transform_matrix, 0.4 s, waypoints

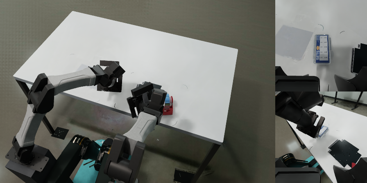R 368 -161 122, 56 68 -48, 77 -64 -2, 71. L 450 20 68, 59 20 -79, 29 -96 -3, 73. Camera -210 -371 1049, 57 21 -80, 34 -94 0
right matrix: 0.320 0.768 0.555 0.368 0.361 -0.640 0.678 -0.161 0.876 -0.016 -0.482 0.122; gripper: 0.071
left matrix: 0.758 0.285 0.586 0.450 0.208 -0.958 0.198 0.020 0.618 -0.028 -0.786 0.068; gripper: 0.073

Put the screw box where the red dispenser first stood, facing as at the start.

right matrix: 0.320 0.768 0.555 0.368 0.361 -0.641 0.678 -0.161 0.876 -0.017 -0.482 0.122; gripper: 0.072
left matrix: 0.746 0.285 0.601 0.447 0.213 -0.958 0.190 0.021 0.630 -0.013 -0.776 0.085; gripper: 0.074
